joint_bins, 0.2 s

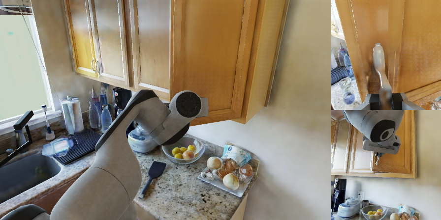R joints 32 -66 -35 -147 10 140 -1, 384 -36 606, 67 60 -43, 66 -75 -1, 13. Camera -247 -493 938, 70 59 -40, 64 -77 0

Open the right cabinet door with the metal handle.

130 123 115 140 125 106 117 21
